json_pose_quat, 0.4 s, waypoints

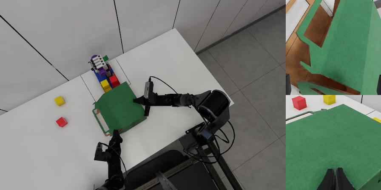R 328 -81 135, 55 75 -37, 81 -59 0, 0. L 216 112 129, 81 -31 -49, 27 -56 79, 87. Camera 79 19 1038, 27 -16 -95, -51 -86 0
{"right": {"position": [0.328, -0.081, 0.135], "rotation": [0.254, -0.737, -0.374, -0.502], "gripper": 0.000}, "left": {"position": [0.216, 0.112, 0.129], "rotation": [0.341, 0.801, 0.325, 0.370], "gripper": 0.087}}

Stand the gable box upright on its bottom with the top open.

{"right": {"position": [0.326, -0.082, 0.129], "rotation": [0.254, -0.740, -0.377, -0.497]}, "left": {"position": [0.218, 0.115, 0.127], "rotation": [0.343, 0.800, 0.326, 0.368]}}
